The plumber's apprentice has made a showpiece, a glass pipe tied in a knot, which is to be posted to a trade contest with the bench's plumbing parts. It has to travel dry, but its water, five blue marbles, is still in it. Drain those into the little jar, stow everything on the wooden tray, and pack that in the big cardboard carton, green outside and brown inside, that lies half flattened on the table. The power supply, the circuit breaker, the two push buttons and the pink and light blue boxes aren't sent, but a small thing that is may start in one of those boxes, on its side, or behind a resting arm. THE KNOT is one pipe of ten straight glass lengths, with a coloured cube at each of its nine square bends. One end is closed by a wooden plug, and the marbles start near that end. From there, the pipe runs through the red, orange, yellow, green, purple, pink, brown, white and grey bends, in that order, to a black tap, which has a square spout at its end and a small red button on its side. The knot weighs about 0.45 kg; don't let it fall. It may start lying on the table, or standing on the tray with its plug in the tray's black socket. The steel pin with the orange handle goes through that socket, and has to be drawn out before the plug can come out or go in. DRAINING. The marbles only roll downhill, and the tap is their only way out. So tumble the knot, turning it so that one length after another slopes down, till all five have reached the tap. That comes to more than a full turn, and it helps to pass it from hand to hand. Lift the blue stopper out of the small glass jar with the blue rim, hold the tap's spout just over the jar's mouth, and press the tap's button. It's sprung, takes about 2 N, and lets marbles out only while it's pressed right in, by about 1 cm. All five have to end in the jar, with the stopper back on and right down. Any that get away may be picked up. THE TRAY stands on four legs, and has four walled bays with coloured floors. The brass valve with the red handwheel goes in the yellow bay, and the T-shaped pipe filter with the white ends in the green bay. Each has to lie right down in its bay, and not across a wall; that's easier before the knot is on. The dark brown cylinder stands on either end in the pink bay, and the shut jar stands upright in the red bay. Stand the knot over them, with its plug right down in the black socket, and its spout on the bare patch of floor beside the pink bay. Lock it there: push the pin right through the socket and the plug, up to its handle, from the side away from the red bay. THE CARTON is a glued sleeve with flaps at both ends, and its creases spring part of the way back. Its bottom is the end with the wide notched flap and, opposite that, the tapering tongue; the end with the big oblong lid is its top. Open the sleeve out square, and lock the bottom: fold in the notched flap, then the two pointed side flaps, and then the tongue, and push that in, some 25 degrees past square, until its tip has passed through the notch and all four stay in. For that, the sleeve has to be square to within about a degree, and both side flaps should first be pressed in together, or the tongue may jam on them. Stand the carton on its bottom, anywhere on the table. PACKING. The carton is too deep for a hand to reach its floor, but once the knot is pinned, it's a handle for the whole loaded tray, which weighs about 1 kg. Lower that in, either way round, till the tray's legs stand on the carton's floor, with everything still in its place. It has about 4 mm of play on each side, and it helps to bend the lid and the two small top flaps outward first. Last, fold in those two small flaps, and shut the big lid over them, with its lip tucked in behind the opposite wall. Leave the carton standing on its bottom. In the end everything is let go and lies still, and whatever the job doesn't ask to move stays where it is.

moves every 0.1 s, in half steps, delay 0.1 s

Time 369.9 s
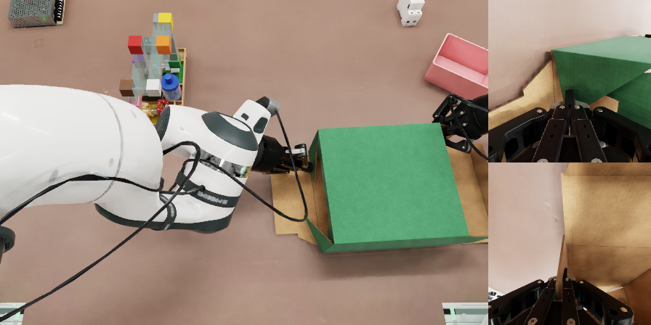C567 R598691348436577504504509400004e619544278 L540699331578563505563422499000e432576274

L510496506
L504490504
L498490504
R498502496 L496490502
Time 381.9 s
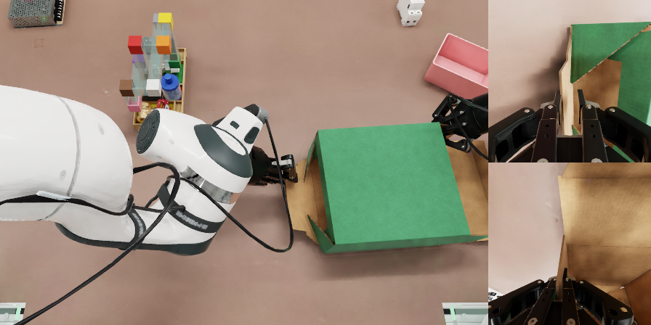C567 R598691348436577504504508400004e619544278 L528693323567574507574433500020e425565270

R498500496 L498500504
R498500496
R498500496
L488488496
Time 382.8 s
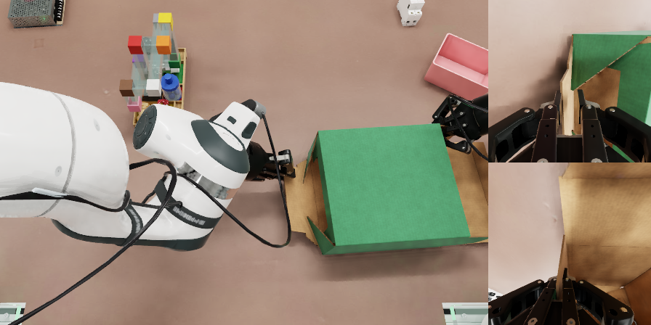C567 R598691347436577503504508400004e619544278 L526691325567574508574433501020e424564270

L442494483501504464480
L442506485503504458480
L450502489505504466480
L462502493505502468495
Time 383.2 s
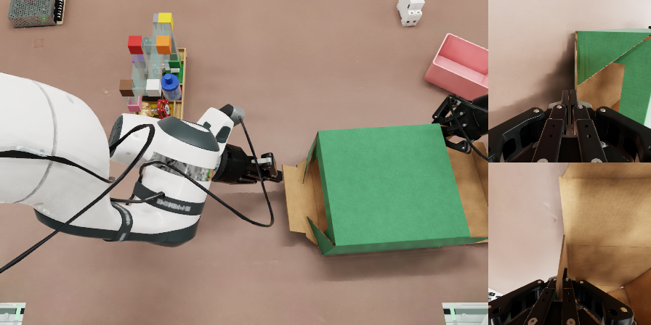C567 R598691347436577503504508400004e619544278 L520694324578562505562422500000e421562272

L478498496507500470500
L488498496507500470500
L490502498507498476500
L492506502506498478500
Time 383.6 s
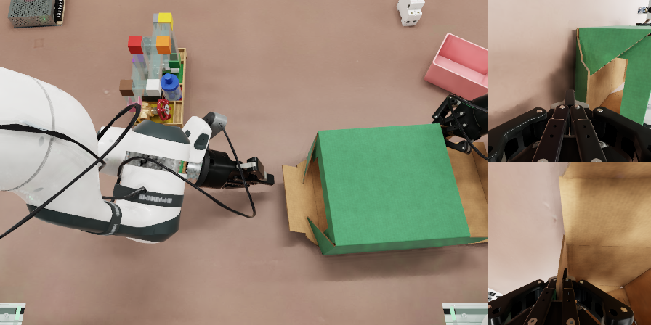C567 R598691347436577503504508400004e619544278 L518696323585552504552415500000e421563274

L496506504508496480500
L498506506508496480500
L498506506508496482500
L494500508508496486500
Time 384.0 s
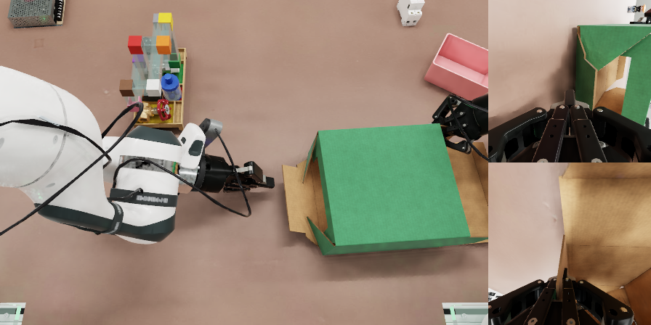C567 R598691347436577503504508400004e619544278 L519699322589545503545411500000e422566277

L492494510508496490500
L494488512508494492500
L494484510508494492500
L496484510508494494500
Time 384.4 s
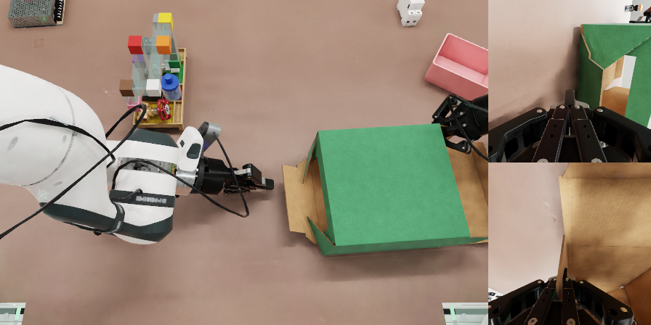C567 R598691347436577503504508400004e619544278 L519700322590544503544410500000e423567278

L494484510508494494500
L492486506508496496500
L492488502506498496500
L492490498
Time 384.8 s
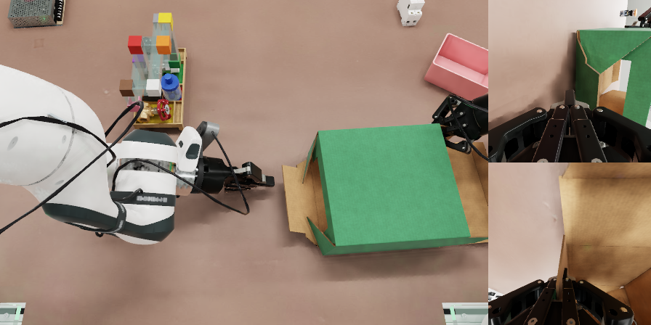C567 R598691347436577503504508400004e619544278 L518699324591542507542409498000e423567278

L496490496
L498490496
L500490496
L500492496
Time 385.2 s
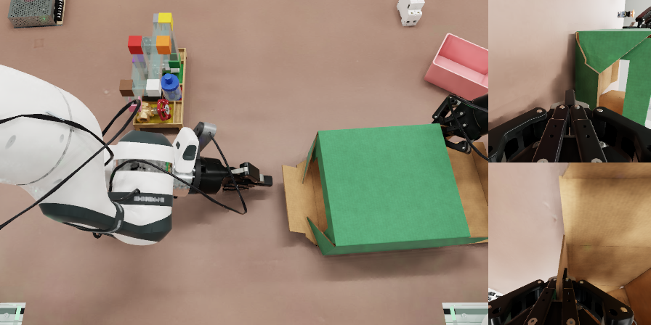C567 R598691347436577503504508400004e619544278 L518698324591541507541409497000e422567278

L500496498
hold
L500504500
L500506500
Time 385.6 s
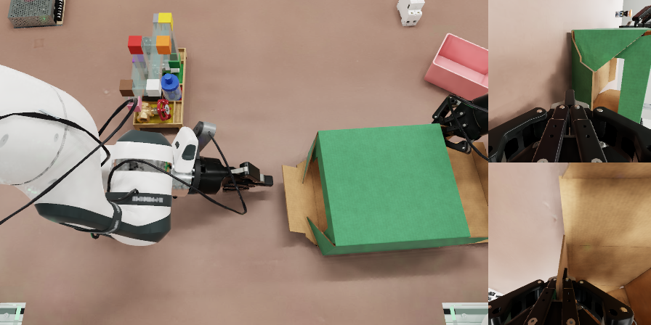C567 R598691347436577503504508400004e619544278 L517698323591541507541409497000e422566278

L500506500
L500504502
L500504502
L500504502
L502504502
L502504502
L502504500
L514502500
L526502499
L542500501
L556498503500498498500
L564490505
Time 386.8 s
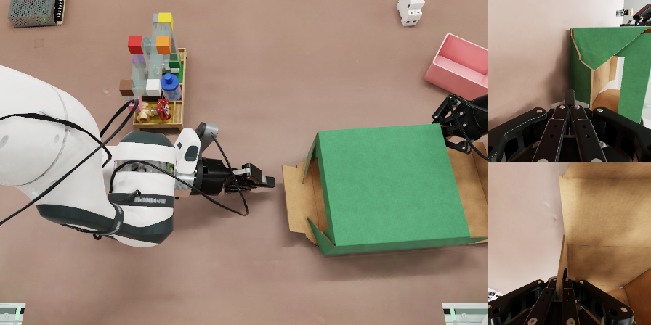C567 R598691347436577503504508400004e619544278 L520696323591540507541409497000e422566277

L566488503500498494500
L566488505
L568486505
R496502500 L576486506
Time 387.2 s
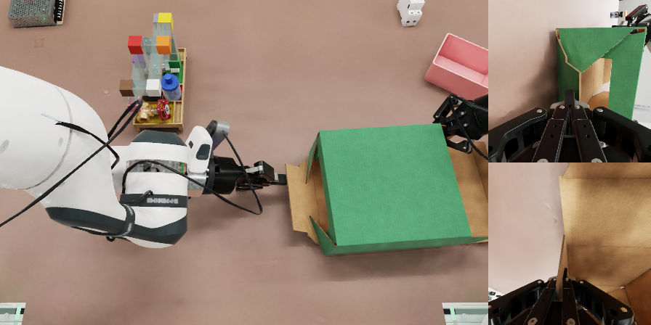C567 R598691348436577504504508400004e619544278 L526693323592539508539408497000e423566276

R494502500 L582486504
R494502500 L582490504
R494502500 L582496506
R494502500 L576502506494500496500
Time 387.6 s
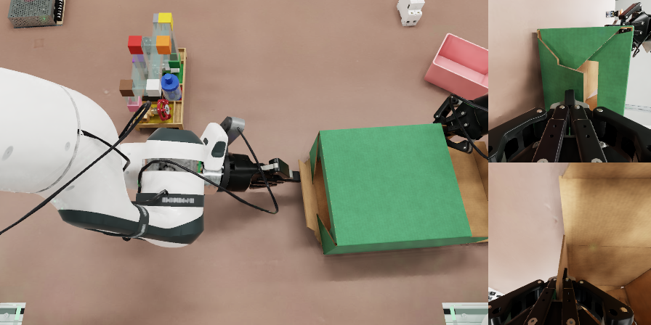C567 R598691348436577504504508400004e619544278 L534690323592539508539408495000e424568276

R494502500 L572508506494500496500
R494502500 L568512505494500496500
R496502500 L564516505494500496500
L562516505494498496500
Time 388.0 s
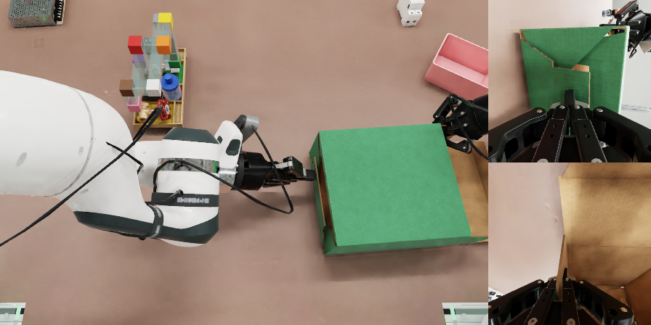C567 R598691348436577504505509400004e619544278 L540689324592537508538408495000e426570276

L560516505496498496500
L550516505496498496500
R496500500 L552514503
R492500498 L554514501496500496500
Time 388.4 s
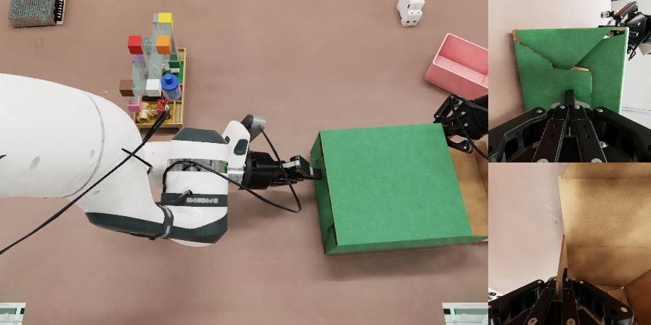C567 R599692348436577504504508400004e619544278 L543690324593537509537407496000e428572276

R490498498 L558514499496502496500
R490498498 L556512499496502496500e524540509
R490498498 L558512499496500496500
R488498498 L560512499494500494500
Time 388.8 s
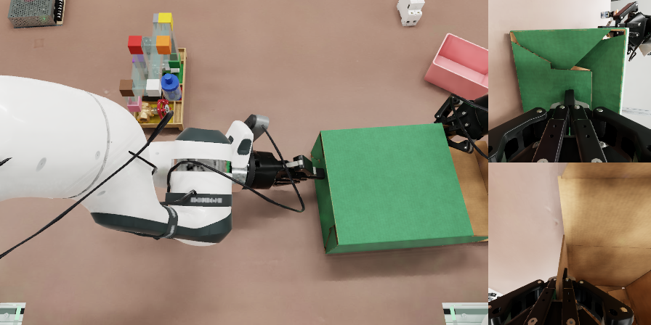C567 R599692348437577504504509400004e619544278 L544690325593537509537407495000e429573276

R486498498 L558510499494502494500
R486496498 L556510497496502494500
R486496498 L550510499496502494500
R490496498 L542508499496500496500
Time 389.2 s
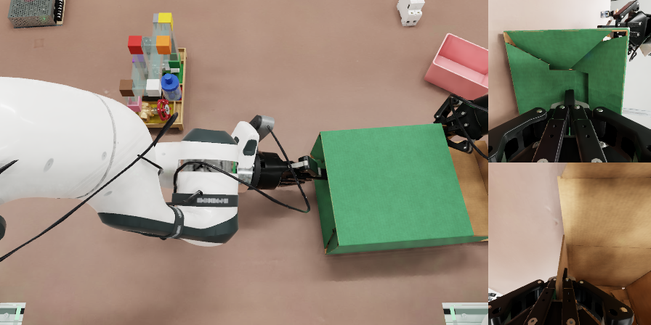C567 R599692348437577504504509400004e619544278 L547691325593536509537407495000e429575277

R490496498 L536506499496500496500
R490496498 L536506499496500496500
R490496498 L534506499496500496500
R490496498 L534506499496500496500
R490496498 L534506499496500496500
R490496498 L534506499496500496500
R490496498 L534506499496500496500
R490496498 L534506499496500496500
R490496498 L534506499496500496500
R490496498 L534506499496500496500
R490496498 L534506499496500496500
R490496498 L526506499496500496500
R490496498 L518506498496500496500
R490496498 L506508498496500496500
R490496498 L494508496496500496500
R490496498 L480508496496500496500
R490496498 L470508495496500496500
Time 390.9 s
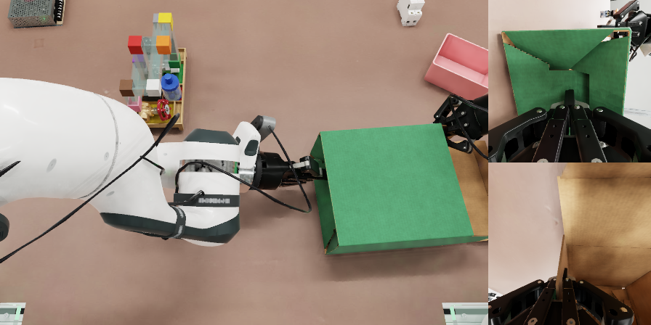C567 R599692348436577504504509400004e619544278 L547691325593536509537407496000e429575277

R492498498 L456504493
R496498498 L448498491
L432484489
R508498502 L420472488498502498500
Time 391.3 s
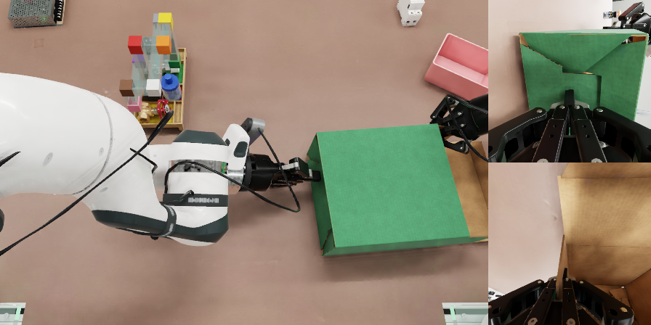C567 R597691347435576503505508400004e619544278 L541694325593536508537407497000e427573278

R510500502 L408448486498502504500
R512500504 L398428484500502508500
R512500504 L400400478500504514500
R510500502 L401380474498504520500
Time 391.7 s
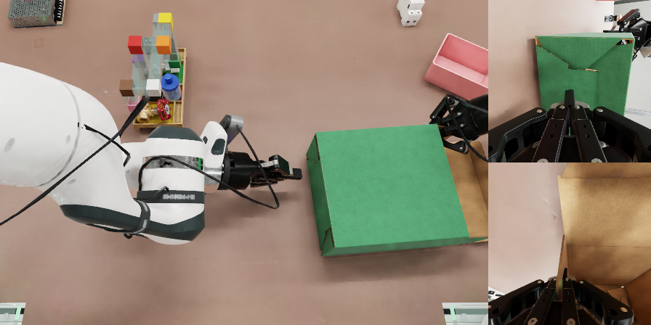C567 R597691347435576503504508400004e619544278 L529688325591539510540408497000e420564275

R508500502 L413378472496502522500
R504502500 L423382474494502520500
L449420475494502514500
L469456475494504508500
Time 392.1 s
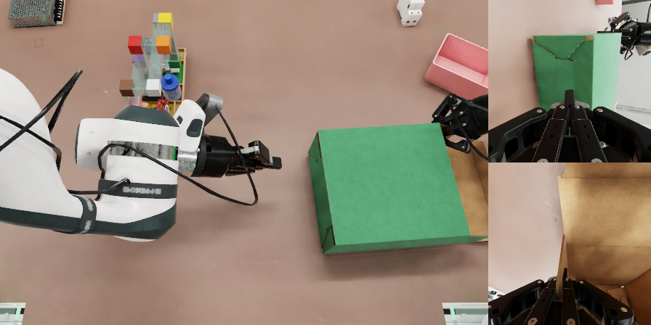C567 R598691348435576504504508400004e619544278 L518671324587549511549413497000e409552269

L486488478494504504500
L494506482492504502500
R504502498 L500510486492504502500
L502506488494504502500
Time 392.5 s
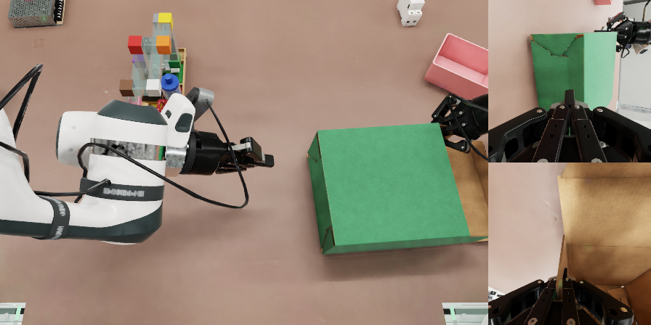C567 R597691348435576504504508400004e619544278 L516669322586550510550414497000e405549267

L506502490494502500500
L504502496
hold
hold
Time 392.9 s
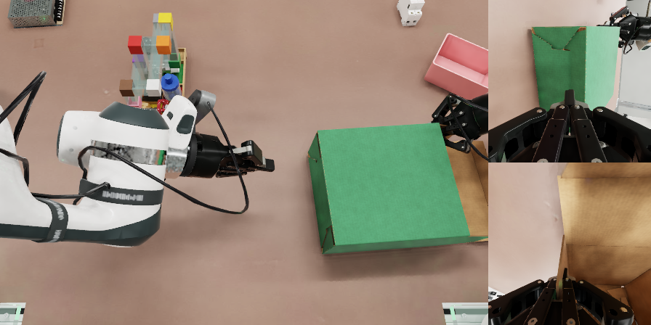C567 R598691348436576504504508400004e619544278 L516670321586550508551414498000e405549266

L502500504
hold
hold
hold
